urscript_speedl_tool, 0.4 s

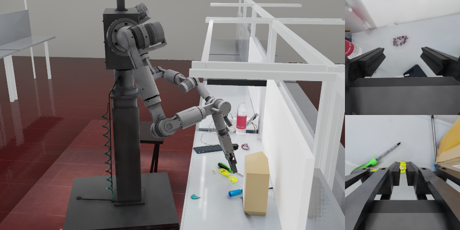R 291 865 1628, 31 95 4, 16 -1 -99, 12. L 324 823 2026, 58 79 -19, -32 0 -95, 74. Base. Camera 936, 0 34 94, 100 0 0

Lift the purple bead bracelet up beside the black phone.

speedl(in_tool([-0.029, -0.124, -0.070, 0.34, 0.15, -0.95]), a=5) # right
rq_move(138) # right
speedl(in_tool([0.000, 0.000, 0.000, 0.00, 0.00, 0.00]), a=5) # left
rq_move(0) # left
set_base([0.000, 0.000, 0.000])
